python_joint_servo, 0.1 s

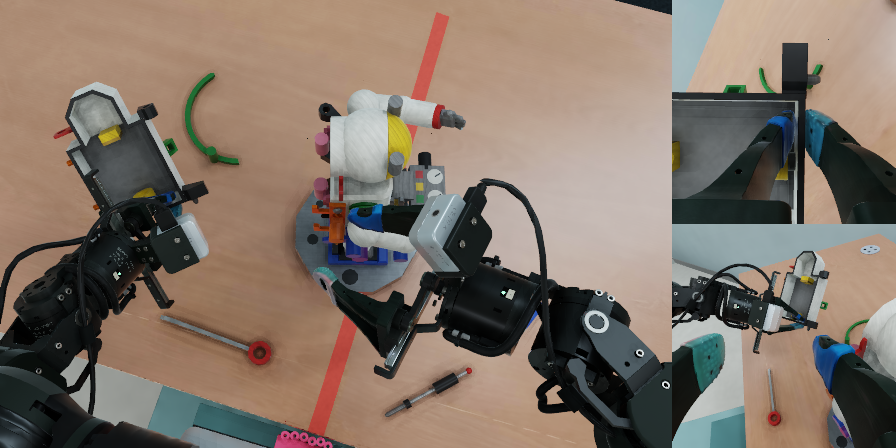R joints 49 66 -69 122 75 24 -9, 222 3 342, 17 96 -22, 96 -21 -20, 54. L joints 29 -30 -3 107 25 -17 10, 272 218 147, 83 -12 -55, -52 -53 -67, 4. Camera 60 -38 912, 30 9 -95, 28 -96 0
right.servo_j([0.850, 1.150, -1.201, 2.125, 1.304, 0.426, -0.158])
right.gripper.move(0.054)
left.servo_j([0.500, -0.523, -0.060, 1.862, 0.432, -0.295, 0.174])
left.gripper.move(0.004)

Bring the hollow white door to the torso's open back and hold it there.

right.servo_j([0.844, 1.148, -1.198, 2.124, 1.310, 0.436, -0.159])
right.gripper.move(0.056)
left.servo_j([0.628, -0.656, -0.013, 1.947, 0.664, -0.174, 0.009])
left.gripper.move(0.000)
